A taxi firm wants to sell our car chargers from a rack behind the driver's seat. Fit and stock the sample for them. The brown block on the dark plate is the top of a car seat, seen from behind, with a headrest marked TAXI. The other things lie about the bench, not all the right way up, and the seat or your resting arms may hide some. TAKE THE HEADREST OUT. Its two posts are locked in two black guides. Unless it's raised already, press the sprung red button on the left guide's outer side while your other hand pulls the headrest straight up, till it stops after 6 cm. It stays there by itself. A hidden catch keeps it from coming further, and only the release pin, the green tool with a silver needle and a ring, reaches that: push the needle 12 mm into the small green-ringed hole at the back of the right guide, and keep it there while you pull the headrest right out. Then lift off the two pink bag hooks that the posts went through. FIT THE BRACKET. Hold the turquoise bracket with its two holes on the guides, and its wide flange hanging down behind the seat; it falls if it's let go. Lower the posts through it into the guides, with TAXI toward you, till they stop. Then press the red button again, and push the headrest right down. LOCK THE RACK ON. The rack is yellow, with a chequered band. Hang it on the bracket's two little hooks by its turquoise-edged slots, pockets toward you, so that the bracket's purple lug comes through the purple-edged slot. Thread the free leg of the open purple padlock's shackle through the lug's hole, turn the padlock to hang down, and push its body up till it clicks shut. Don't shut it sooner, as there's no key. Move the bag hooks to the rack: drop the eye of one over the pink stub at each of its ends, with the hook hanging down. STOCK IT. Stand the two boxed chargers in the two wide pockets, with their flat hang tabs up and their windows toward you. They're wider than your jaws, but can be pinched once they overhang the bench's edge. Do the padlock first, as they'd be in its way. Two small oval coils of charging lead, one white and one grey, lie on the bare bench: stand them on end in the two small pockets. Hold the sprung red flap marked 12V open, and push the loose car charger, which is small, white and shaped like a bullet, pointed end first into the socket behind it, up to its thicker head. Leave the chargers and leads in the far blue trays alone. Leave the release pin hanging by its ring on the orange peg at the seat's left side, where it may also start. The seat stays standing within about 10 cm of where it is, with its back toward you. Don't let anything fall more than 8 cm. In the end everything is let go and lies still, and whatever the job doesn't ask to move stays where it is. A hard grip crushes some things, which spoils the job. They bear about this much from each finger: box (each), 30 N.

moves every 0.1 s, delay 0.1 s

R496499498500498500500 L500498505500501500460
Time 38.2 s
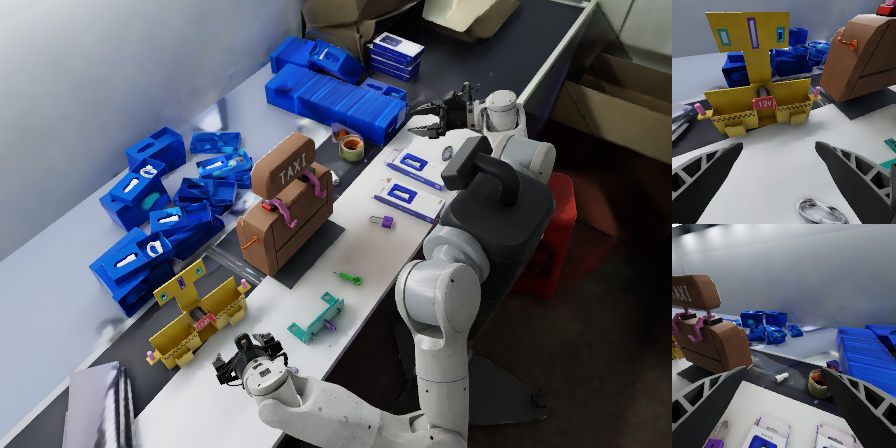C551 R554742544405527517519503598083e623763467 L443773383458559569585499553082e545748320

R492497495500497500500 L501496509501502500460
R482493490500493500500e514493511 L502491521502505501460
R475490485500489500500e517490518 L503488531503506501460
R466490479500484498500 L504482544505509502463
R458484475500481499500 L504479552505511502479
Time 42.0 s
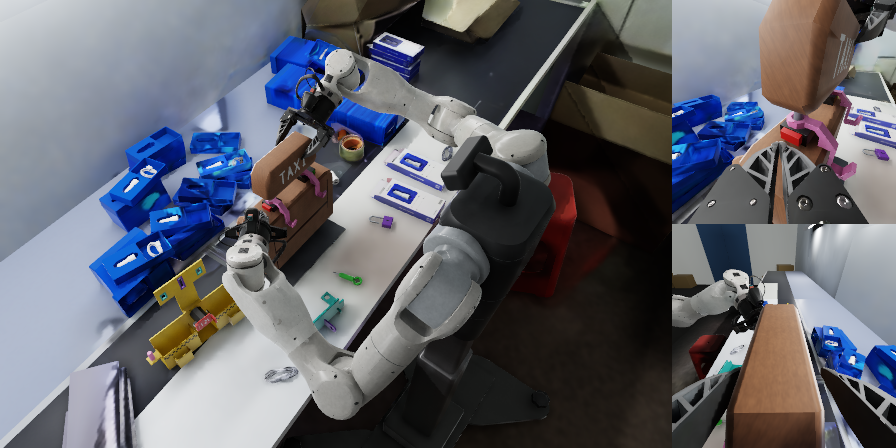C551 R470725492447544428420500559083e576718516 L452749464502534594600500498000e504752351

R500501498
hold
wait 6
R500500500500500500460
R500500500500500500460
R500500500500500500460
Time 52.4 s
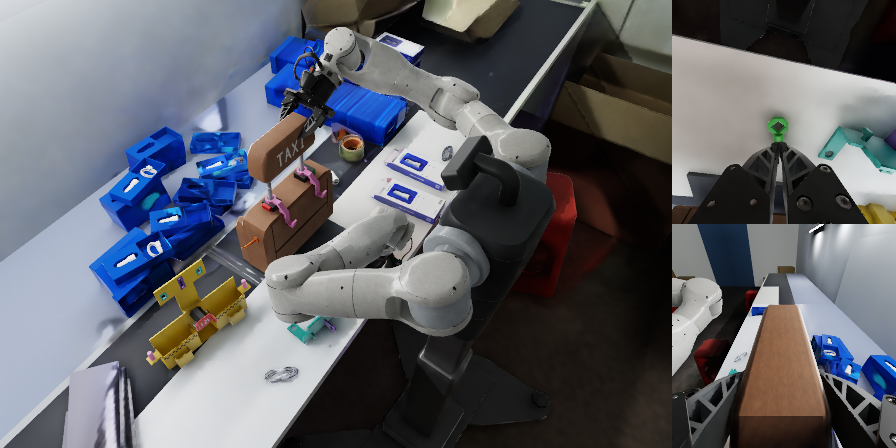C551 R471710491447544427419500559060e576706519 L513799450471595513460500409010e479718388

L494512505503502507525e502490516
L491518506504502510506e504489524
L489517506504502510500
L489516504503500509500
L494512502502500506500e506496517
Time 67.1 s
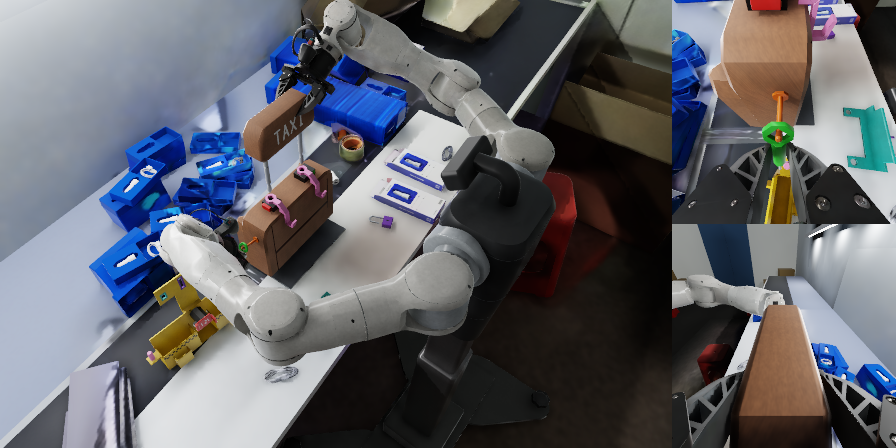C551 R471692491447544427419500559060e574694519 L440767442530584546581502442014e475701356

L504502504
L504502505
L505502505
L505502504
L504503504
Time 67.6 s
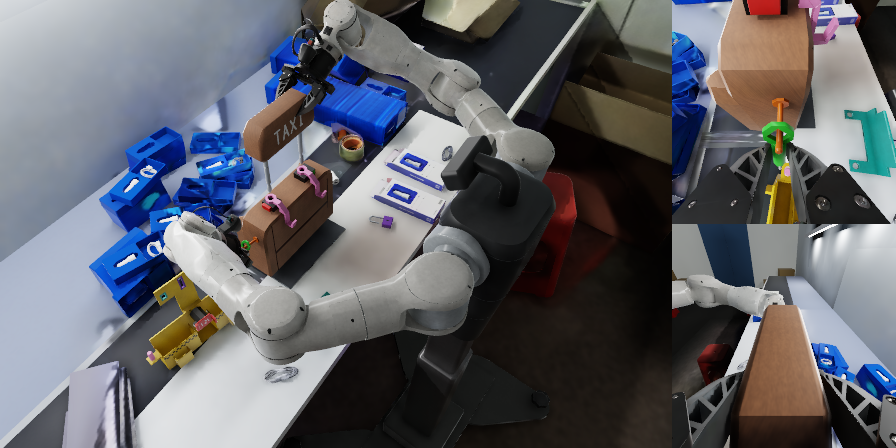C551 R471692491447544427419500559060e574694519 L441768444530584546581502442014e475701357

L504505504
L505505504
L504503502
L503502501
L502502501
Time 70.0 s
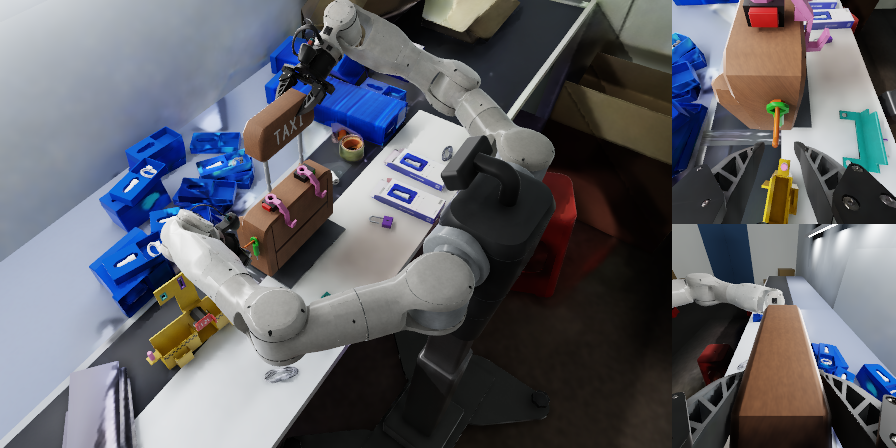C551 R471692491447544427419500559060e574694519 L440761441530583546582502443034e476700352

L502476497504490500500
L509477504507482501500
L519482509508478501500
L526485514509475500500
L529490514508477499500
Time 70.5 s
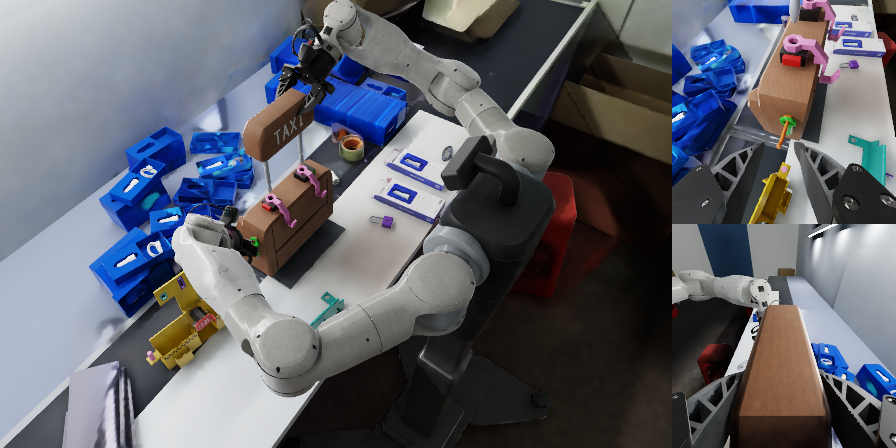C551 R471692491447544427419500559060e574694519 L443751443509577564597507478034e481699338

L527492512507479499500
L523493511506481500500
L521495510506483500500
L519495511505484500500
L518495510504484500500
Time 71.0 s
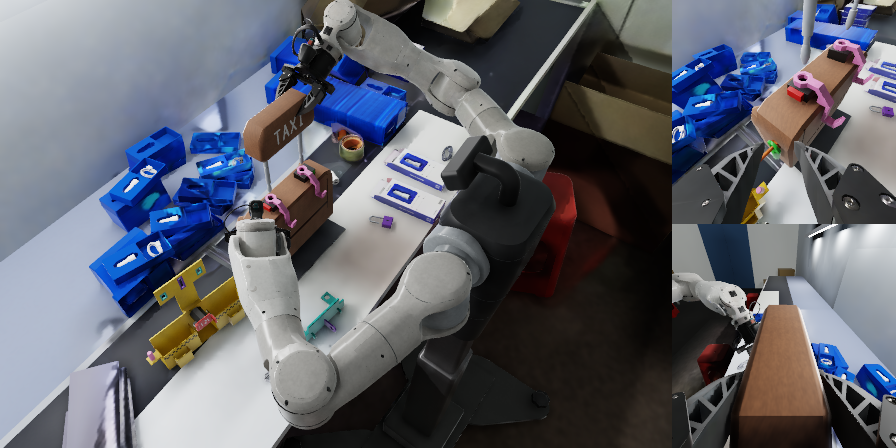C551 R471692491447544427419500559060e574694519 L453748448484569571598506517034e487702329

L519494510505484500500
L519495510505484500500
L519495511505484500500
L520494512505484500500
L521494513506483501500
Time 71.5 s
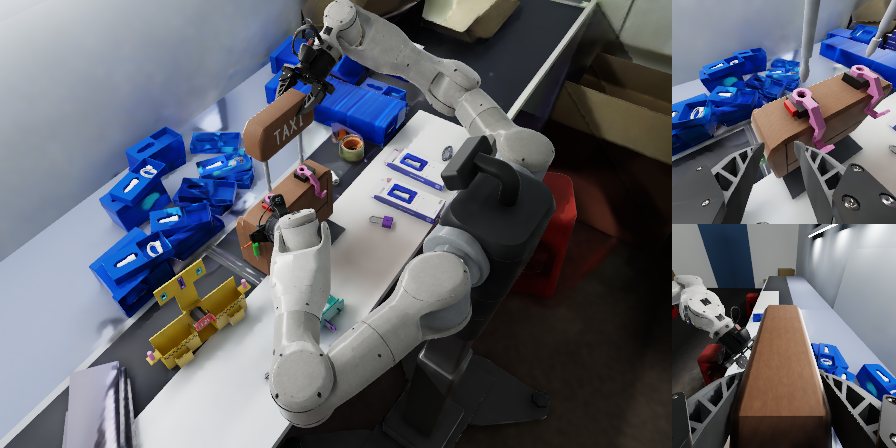C551 R471692491447544427419500559060e574694519 L460746452460563567587503549034e485706334

L521493514506481501500e484521534
L524496514505481501500e483526546
L524495515506481503500
L521497514505485504500
L518499512504489504500
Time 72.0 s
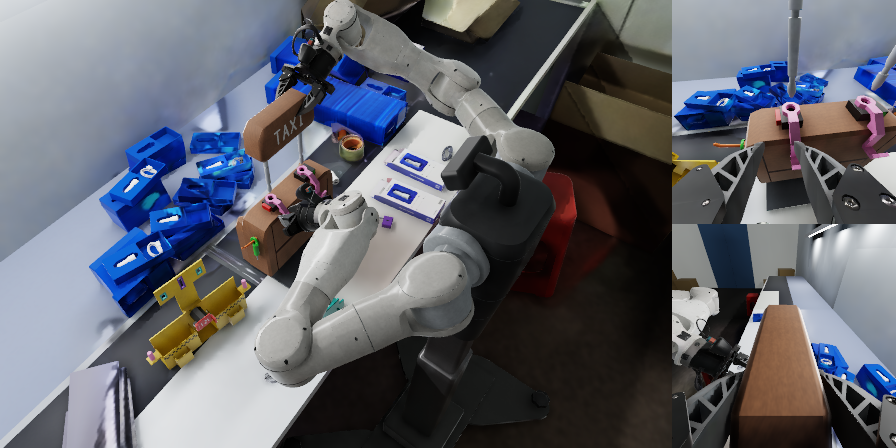C551 R471692491447544427419500559060e574694519 L471743459435554554565501576034e477710354

L510500508503493503500
L501493504502495505500
L500496502501497502500e498462517
L498496501
hold
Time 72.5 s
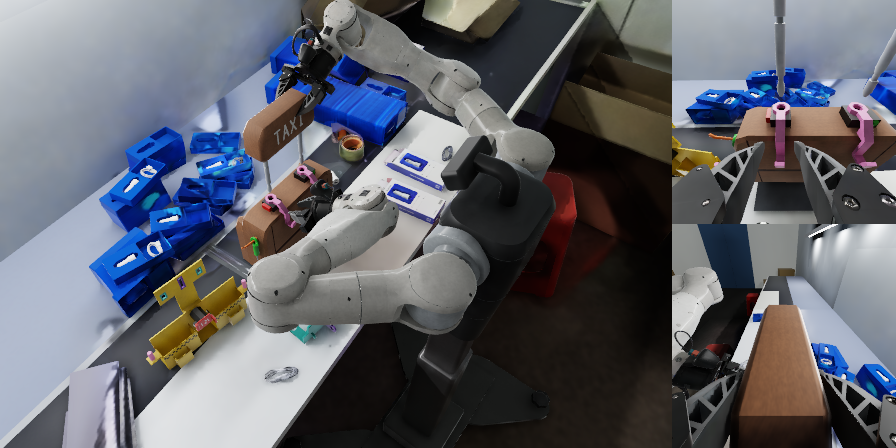C551 R471692491447544427419500559060e574694519 L474743461430550550558500581034e474694368

hold
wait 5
L497502502
L494504504500501500500
L488508508500502501500
L482513510500502501500e500496499
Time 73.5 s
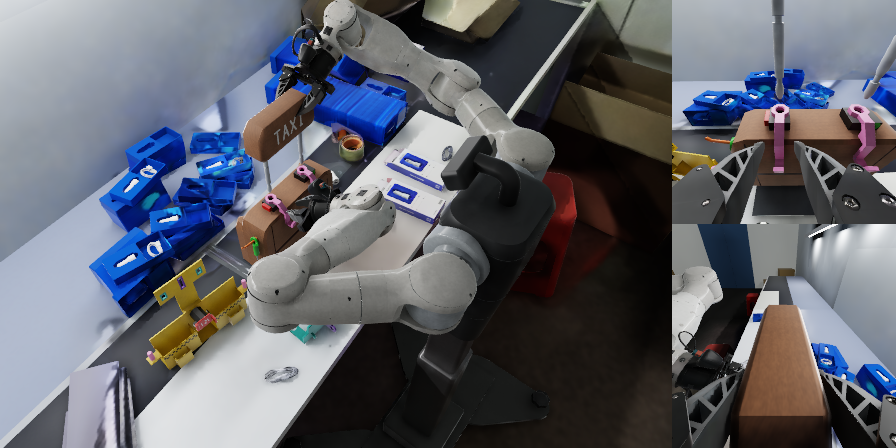C551 R471692491447544427419500559060e574694519 L471744463431549552560500580034e474694368

L481514510e500495502
L483510510
L489507508
L493506504
L497504502
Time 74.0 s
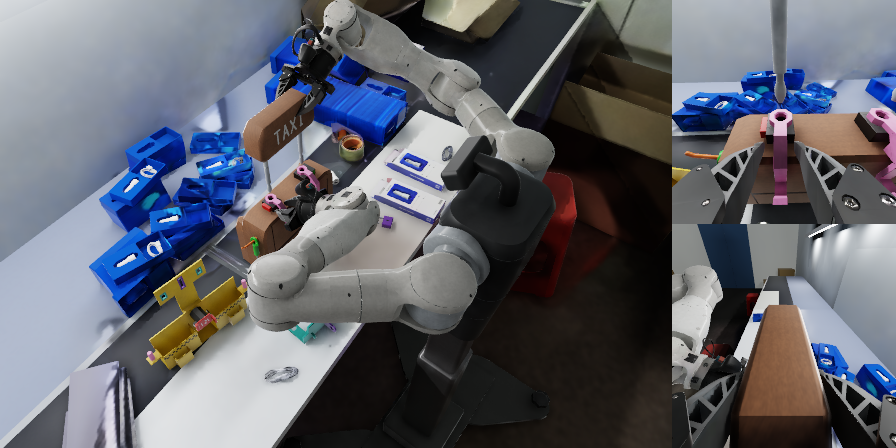C551 R471692491447544427419500559060e574694519 L464749468431549553560500580034e474693369

L500503501e500496502
L501501500e500496502
L500499500
hold
hold
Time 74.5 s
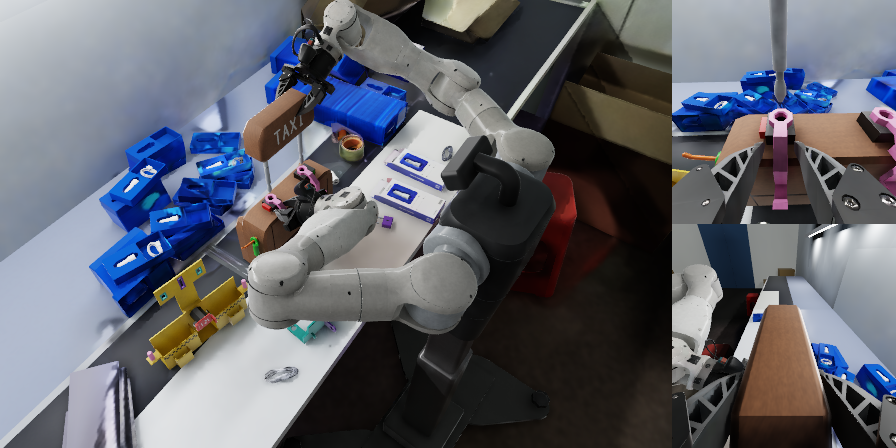C551 R471692491447544427419500559060e574694519 L464749468431549553560500580034e474693369

L501500500500500499466
L501500500500500499466
L500499500500500500480
L500500500500500500488
L500500500500500500488
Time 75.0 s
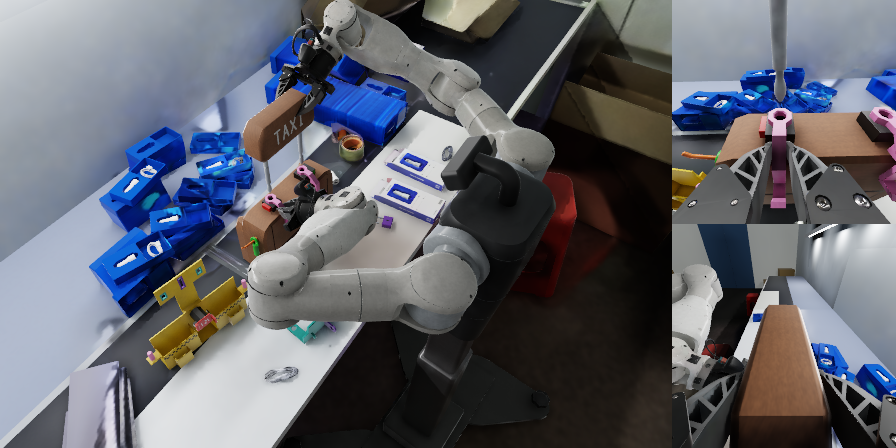C551 R471692491447544427419500559060e574694519 L464749468431550553560500580014e474692369

L500500500500500500488
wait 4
L501496499
L503492498
L510492493500502500490
L518495488500505500490
L526497482499505500490
L531498477499505500490e502493488
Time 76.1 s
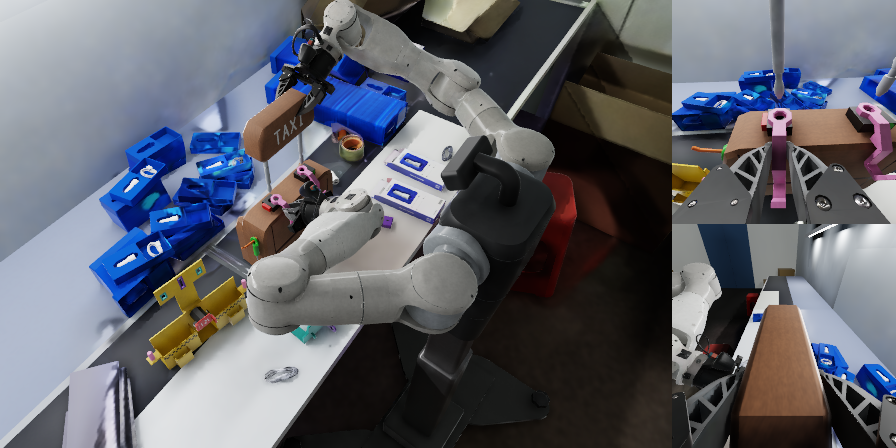C551 R471692491447544427419500559060e574694519 L471747463433550555564500577014e474691364

L525506474495504496490
L516513471491502493490
L499522469487502489490
L486531465484503485490
L473533460484502484490
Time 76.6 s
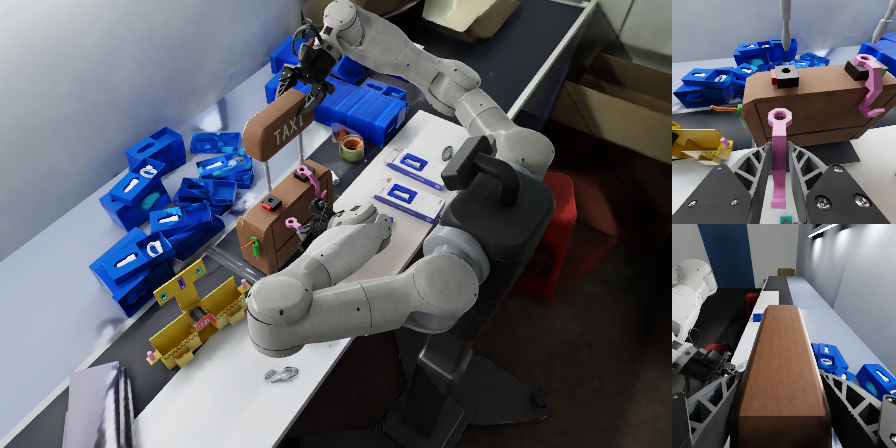C551 R471692491447544427419500559060e574694519 L475756447447570548569503572014e477690350

L468534458485503484490
L466533456487503486490
L467533454488504487490
L472532455490505489490e517515473
L475531457492504491490e515515478
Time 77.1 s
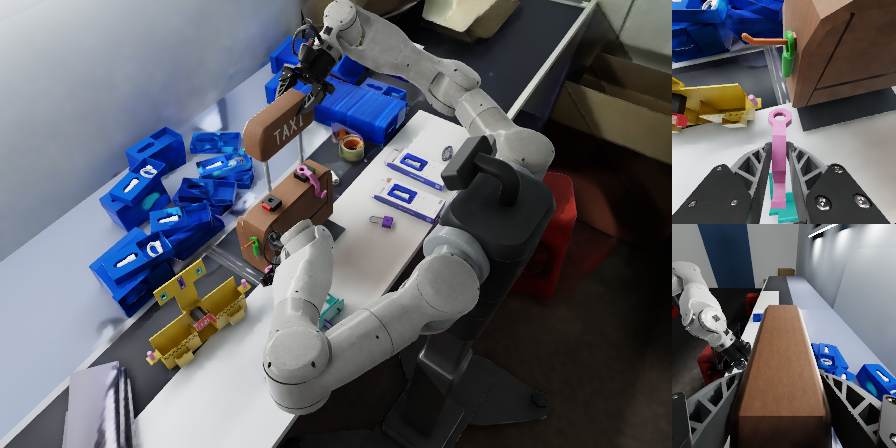C551 R471692491447544427419500559060e574694519 L460774424472590532577502564014e485693331

L483531465494504493490
L487528472496503496490
L494524480497502497490
L497520486498501498490
L498514493
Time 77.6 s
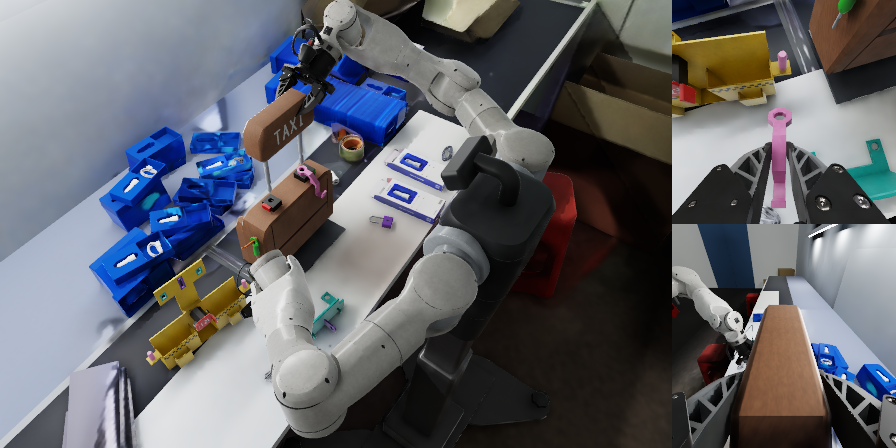C551 R471692491447544427419500559060e574694519 L455786412480594527581500559014e489697325

L499510495499500499490
L499517496
L499527496499501499490
L501532496
L500530499
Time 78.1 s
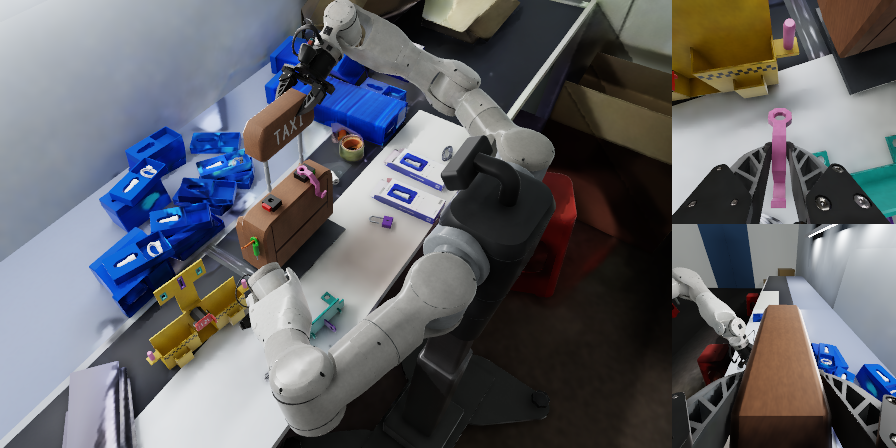C551 R471692491447544427419500559060e574694519 L454797410481595526581500558014e488699327

L501522499
L501514498
L500507499
L501504500
hold
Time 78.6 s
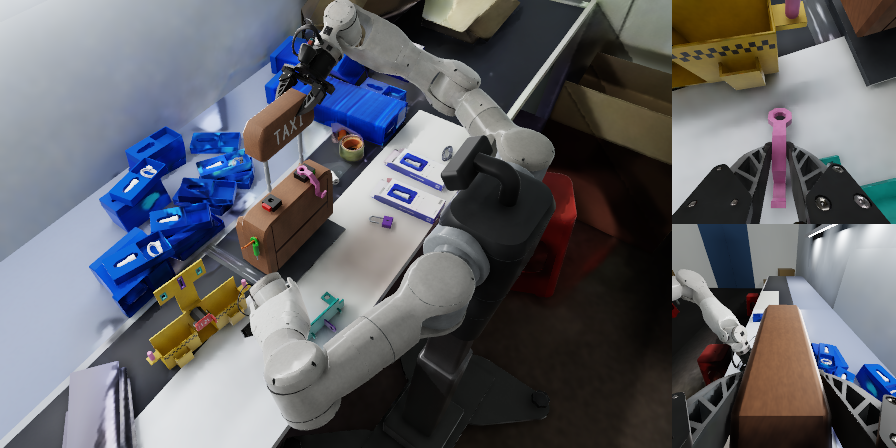C551 R471692491447544427419500559060e574694519 L454803410482595526581500558014e486700330

hold
hold
hold
L500500500500500500522
L500500500500500500522
L500500500500500500516
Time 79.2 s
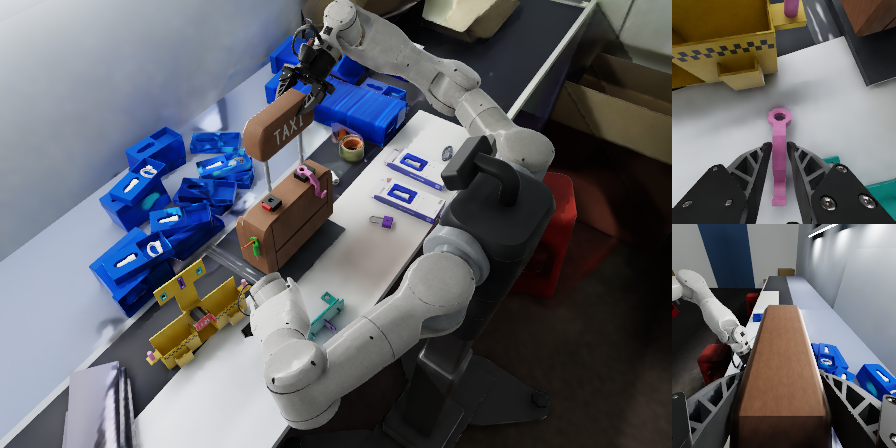C551 R471692491447544427419500559060e574694519 L454803410482595526581500558032e486700330

hold
hold
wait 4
L501497499
L501495498
L503484495
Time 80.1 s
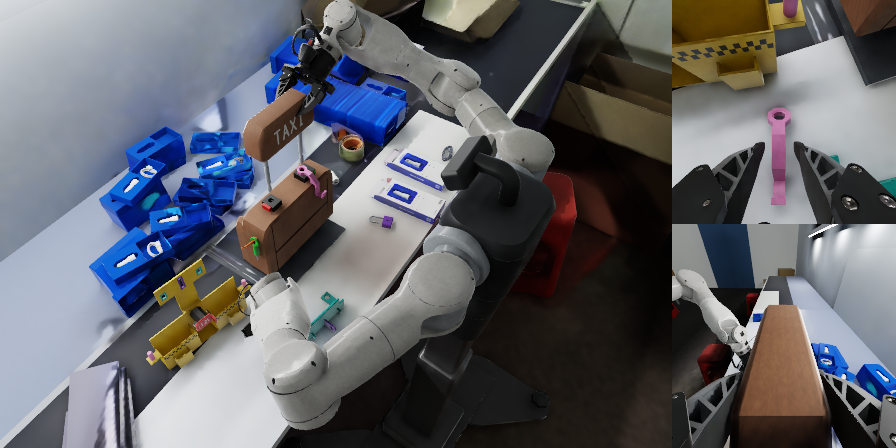C551 R471692491447544427419500559060e574694519 L455803409482595526581500558033e487700328

L504473494
L506463497
L509457499502500501500
L515453516504498504500
L520451532506496506500
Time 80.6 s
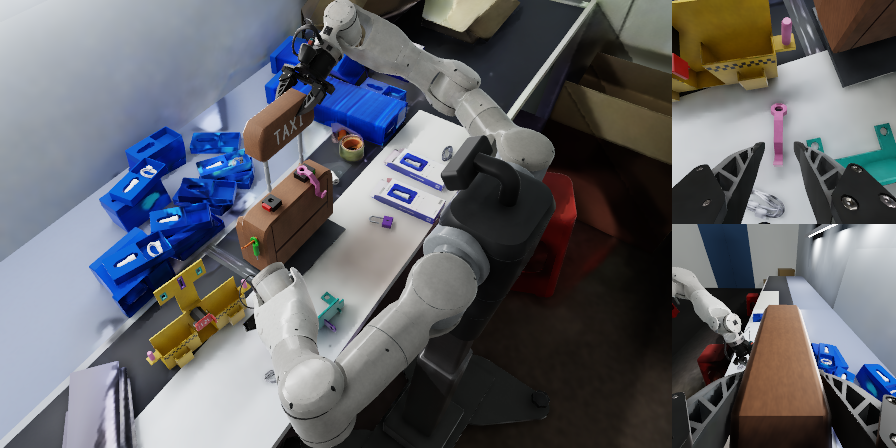C551 R471692491447544427419500559060e574694519 L459785408479594526579500561033e491697324

L524455546507497507500
L524461551507497507500
L524465553507496507500
L523468554507495508500e472500544
L523470556507496508500e473503553
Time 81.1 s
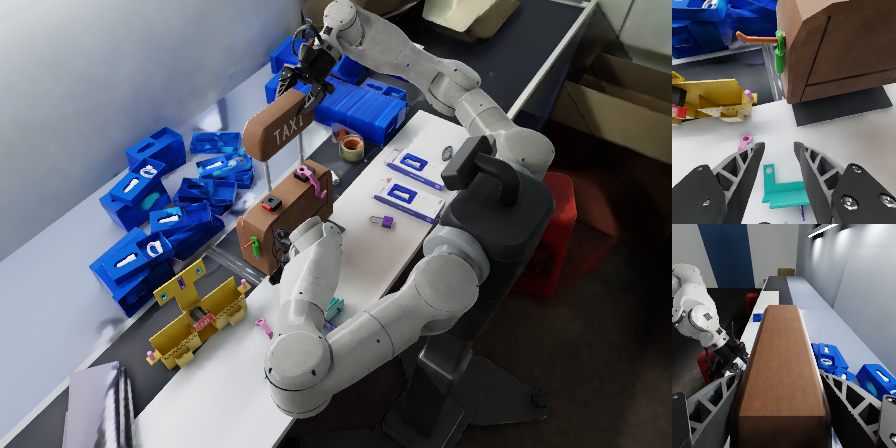C551 R471692491447544427419500559060e574694519 L470764434464586535573503569033e483694338

L525474556508496506500
L523474556508495507500
L522475556507495507500
L522475556507495507500
L520475556507495507500
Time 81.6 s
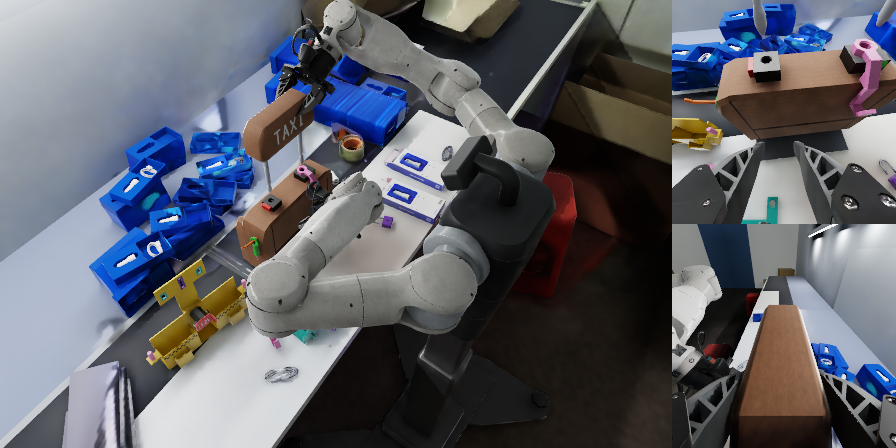C551 R471692491447544427419500559060e574694519 L483752463450576542566502575033e475691371

L517476551507495507500
L514478545506495506500e516478554
L511483536505496505500e517475541
L507485529504497505500
L505492518502498503500
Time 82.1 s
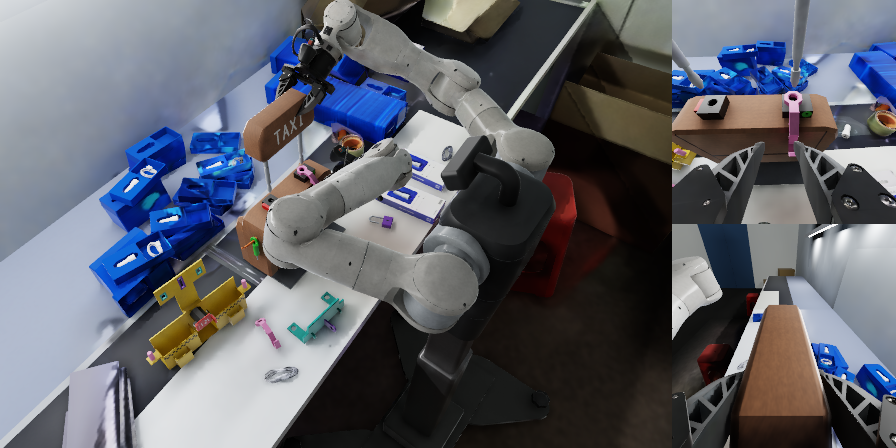C551 R471692491447544427419500559060e574694519 L491742485440566545560500580033e480684397

L503493512
L500495506e507483505
L500497502e505484502
L498497500
hold
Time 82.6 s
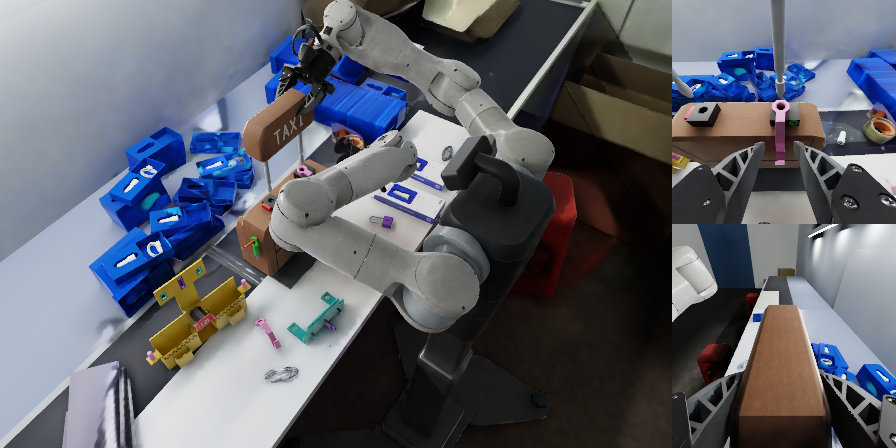C551 R471692491447544427419500559060e574694519 L492741488439565545559500581033e483680402

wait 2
L497502502
L495505504501501500500
L489511507e502492499
L484517509500502500500e503491500
L482514511
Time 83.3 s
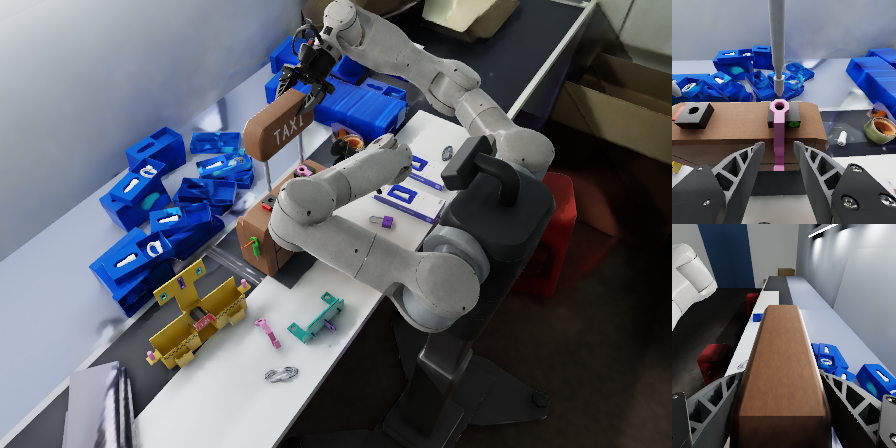C551 R471692491447544427419500559060e574694519 L488745491440565547561499579033e484679402

L485514510
L491511507
L494507504e504493504
L498503502e505491503
L498499501
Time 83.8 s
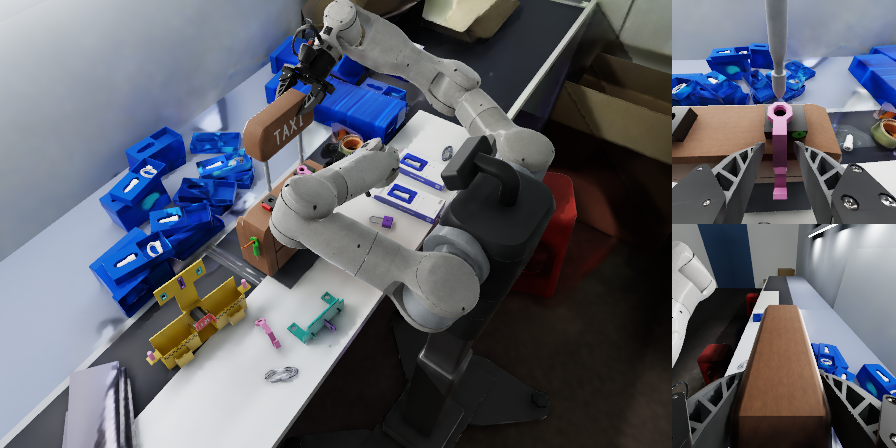C551 R471692491447544427419500559060e574694519 L483749494440565547561499579033e484678403

hold
hold
hold
L500500501500500500467
L500500501500500500467
L500500500500500500481
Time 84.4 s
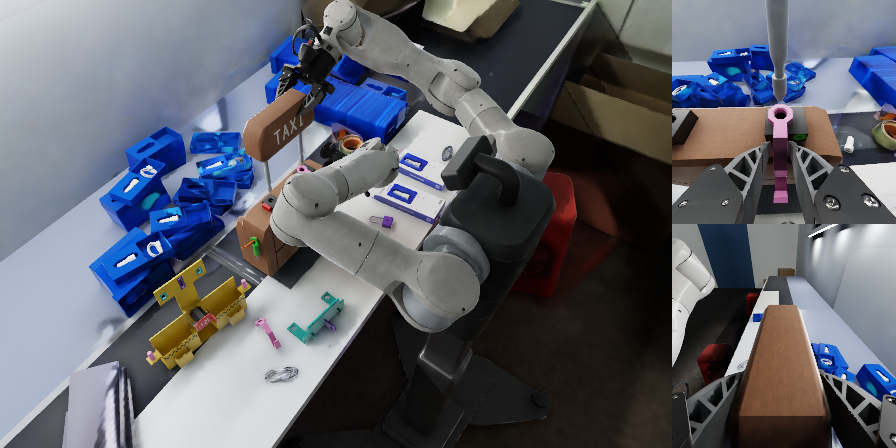C551 R471692491447544427419500559060e574694519 L483749494440564547561500579013e485677403

L500500500500500500488
L500500500500500500488
L500500500500500500488
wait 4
L502496499
L503493498500501500490
L509492495500507500490
L514494490500511500490e496487482
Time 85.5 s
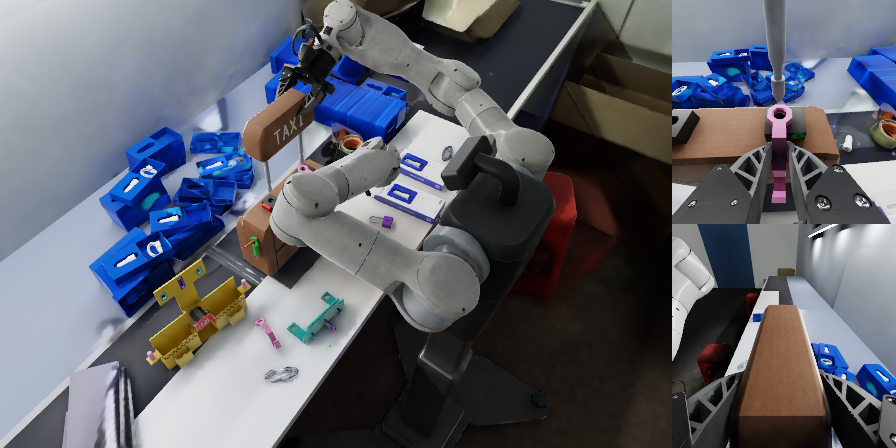C551 R471692491447544427419500559060e574694519 L485748493442565549564500576014e484676401

L520496486500515500490e495487478
L523497484500517500490
L524500483499510499490
L524501483498503499490
L531509482495498495490
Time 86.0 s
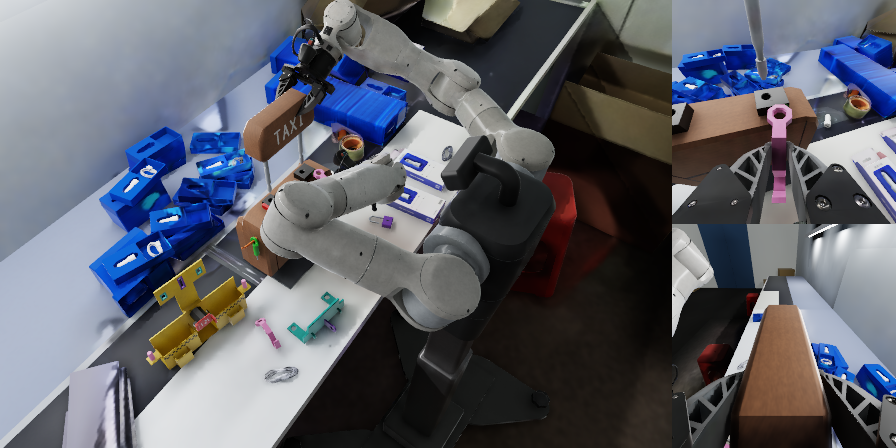C551 R471692491447544427419500559060e574694519 L496747485453566559578500563014e482674394

L538517481492495491490
L541532485486493485490
L541543487482490480490
L536550492482488479490
L533554494481489479490
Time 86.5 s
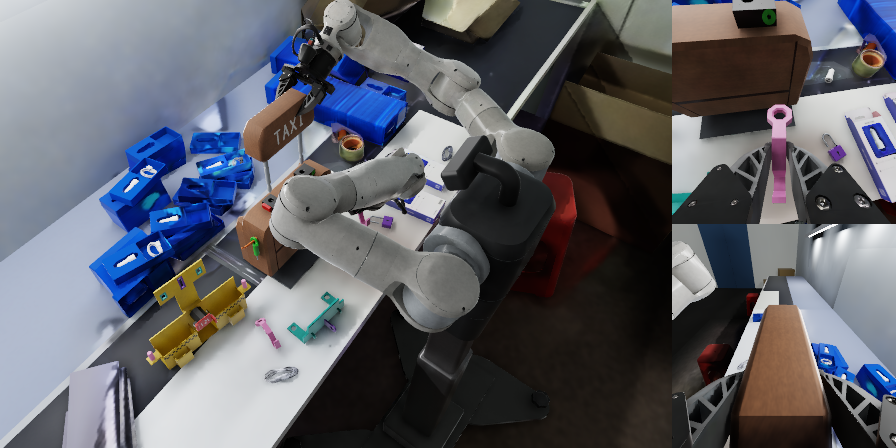C551 R471692491447544427419500559060e574694519 L517766476469590531567497574014e485683404

L525555496484490482490
L520554498487491486490e506555514
L512552497491494491490e505553508
L508548499495497495490
L502539500
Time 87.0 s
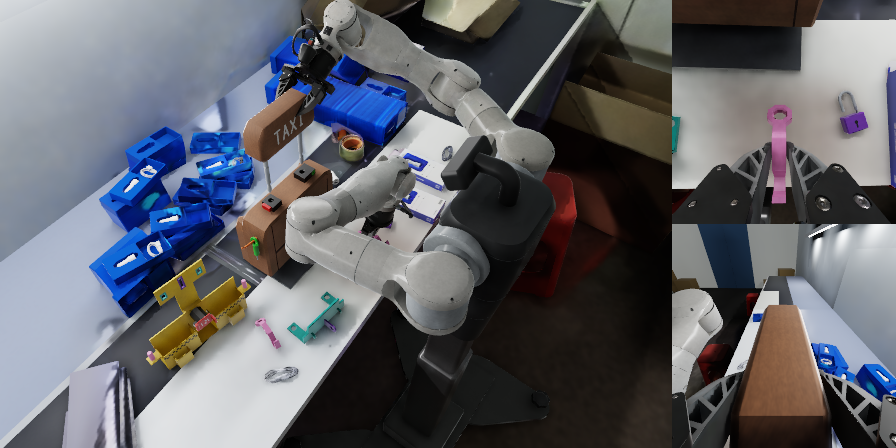C551 R471692491447544427419500559060e574694519 L526793475487599509557500582014e487705411

L501533499
L499522499e502520497
L500514499e501516497
L501506500
hold
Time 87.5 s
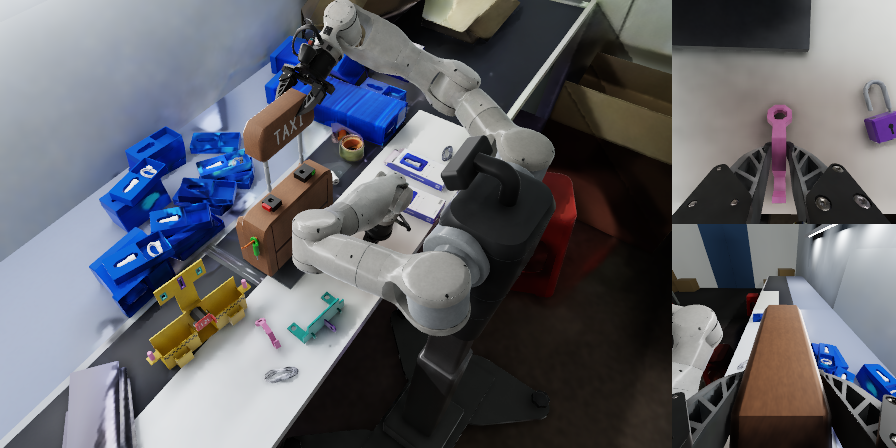C551 R471692491447544427419500559060e574694519 L526803474488599508556500583014e489713412

hold
hold
L500500500500500500518
L500500500500500500518
L500500500500500500514
hold
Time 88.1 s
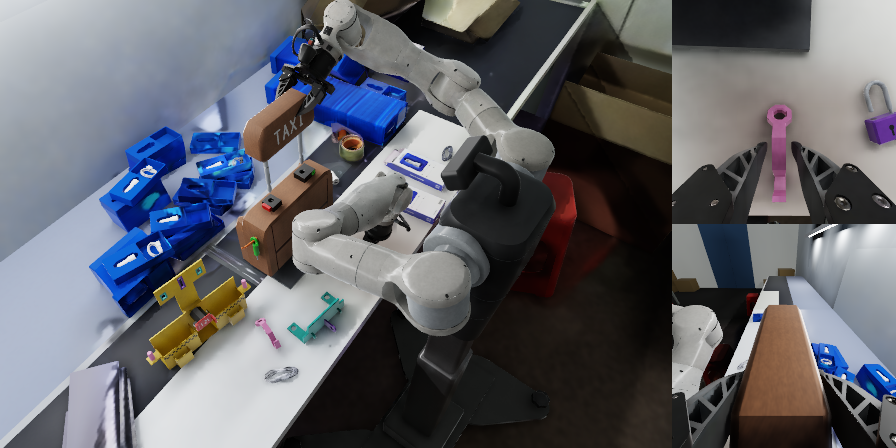C551 R471692491447544427419500559060e574694519 L526803474487599508557500583030e489713412

hold
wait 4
L500496500
L501493499
L502480499
L502470498
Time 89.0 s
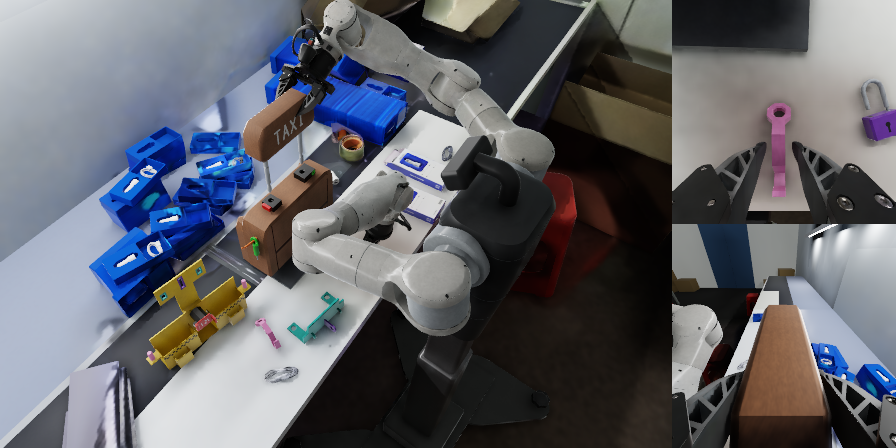C551 R471692491447544427419500559060e574694519 L527800474488599507557501582030e488711411

L503467497503501499500
L503469494505503498500
L502474490510507498500
L502477487514510497500
L502480479519514495500
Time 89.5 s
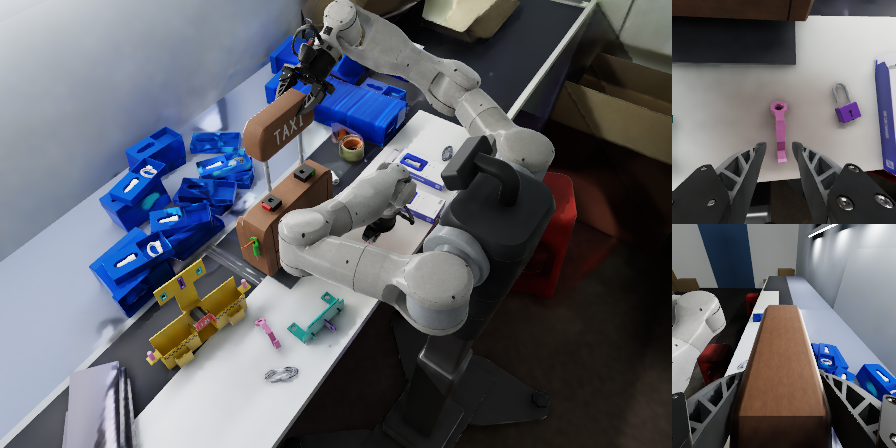C551 R471692491447544427419500559060e574694519 L528786470492597522563488576030e482705397

L501479476524518494500
L500483470525519495500
L500484470526519495500e497504401
L497487468524517495500e511506399
L494490468522514496500
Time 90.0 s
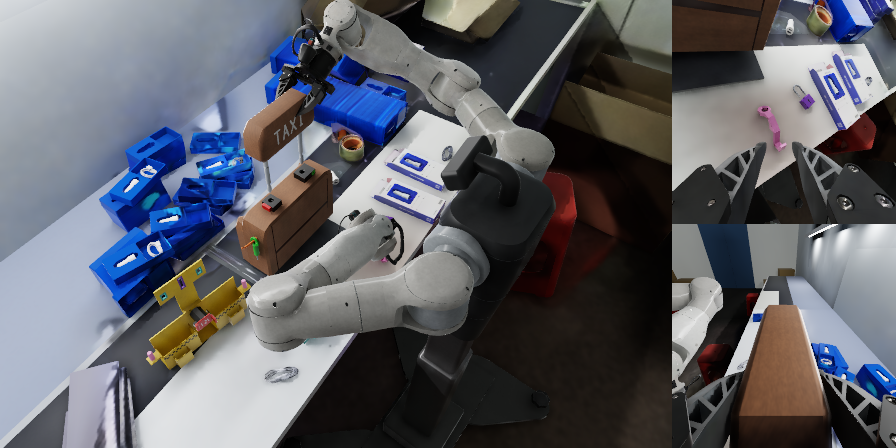C551 R471692491447544427419500559060e574694519 L525776458515575564581453536030e477704356

L488495467521510501500
L482499466520505504500
L480508463515496509500
L476516462511488515500
L484521462509484517500
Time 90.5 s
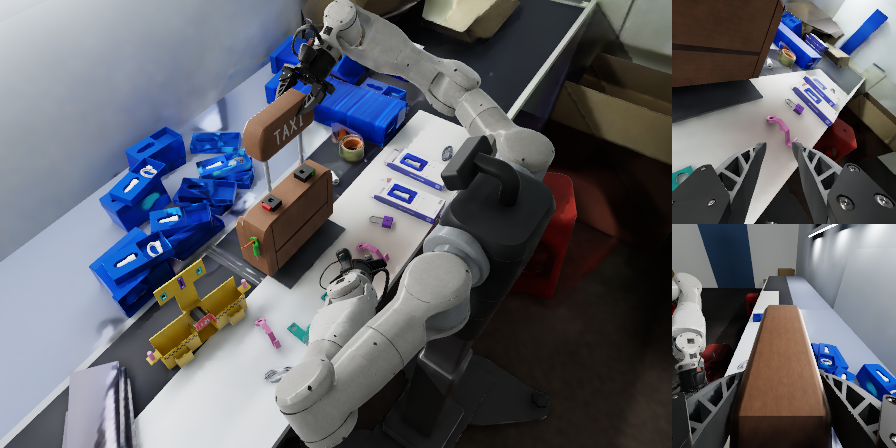C551 R471692491447544427419500559060e574694519 L514777441507552585589459517030e492705323

L486526463507481518500
L492527466505482515500
L494526470504483512500
L495523473504485511500e492531516
L496523474504486511500e498536515
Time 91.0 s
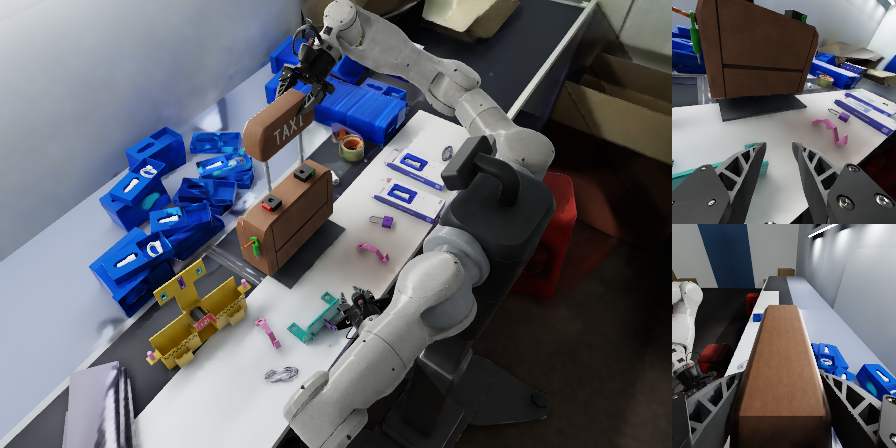C551 R471692491447544427419500559060e574694519 L508788425465537586588482543030e495714323

L495523474504485511500
L496524474504485511500
L495523474504486511500
L495523475504486511500
L496520478504487510500e537532489
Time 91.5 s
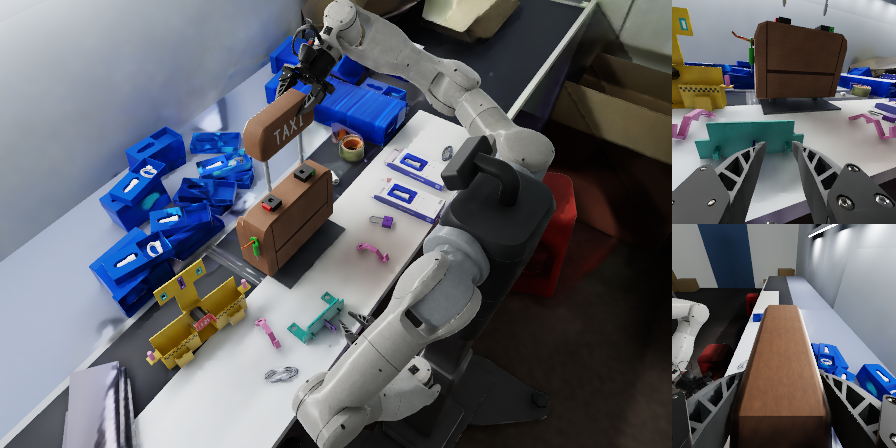C551 R471692491447544427419500559060e574694519 L505798412437518575576495565030e499732329

L497518479503489509500e547524478
L497514482501492506500
L498510489501495503500
L497504496501497502500
L499502498
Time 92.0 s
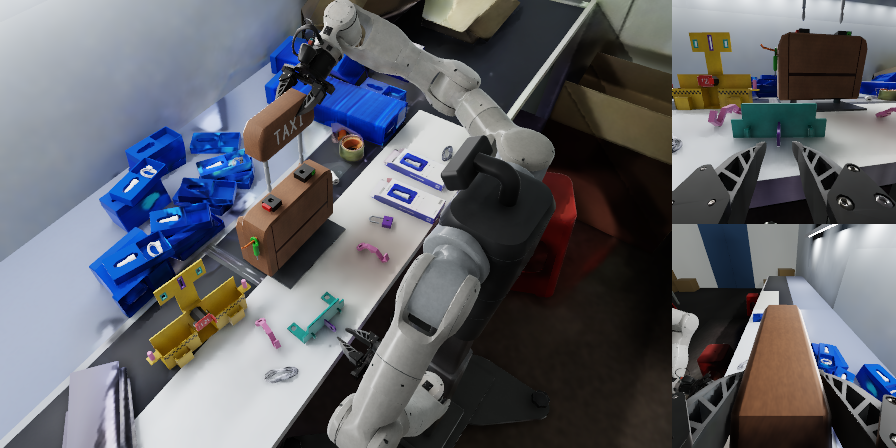C551 R471692491447544427419500559060e574694519 L504804406426509567567500574030e512742325

hold
hold
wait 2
L496500503500500500494
L493500506500501500494
L486500512
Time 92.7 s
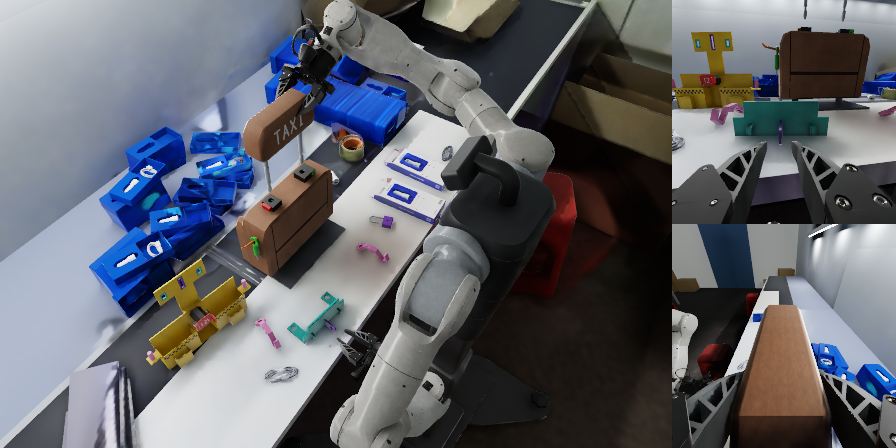C551 R471692491447544427419500559060e574694519 L503804407427509567568500574025e513742324

L480500516e505499496
L480500517e509501495
L483502512
L489501510
L492499507
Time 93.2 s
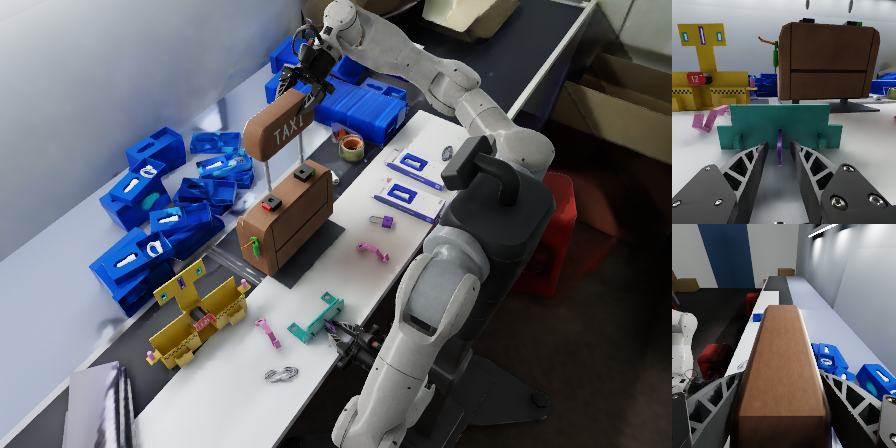C551 R471692491447544427419500559060e574694519 L494805414427509567568500574025e514742324

L496500504e506501497
L498500502e506500496
hold
hold
hold
